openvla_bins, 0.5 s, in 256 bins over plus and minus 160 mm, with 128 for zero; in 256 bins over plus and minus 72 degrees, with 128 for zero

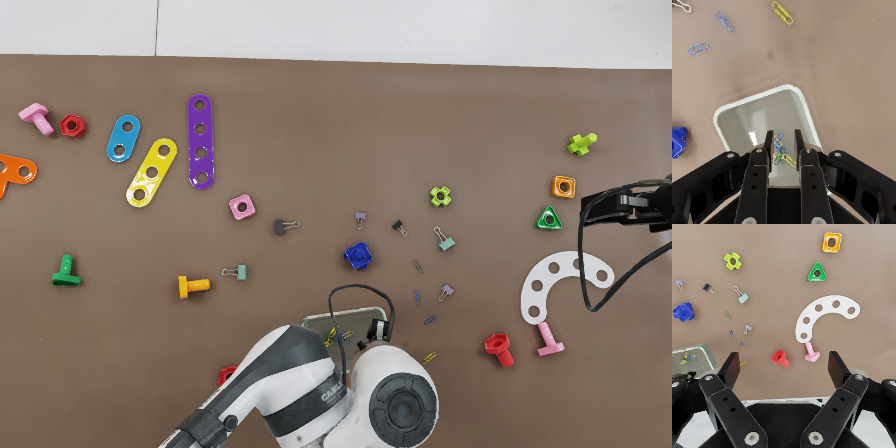R 357 -2 554, -4 17 98, 100 9 2, 88. L 58 228 761, -2 14 99, -18 97 -14, 23. Camera 883, 3 -15 -99

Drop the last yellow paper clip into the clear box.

128 128 128 128 128 128 255 200 147 161 129 118 65 65
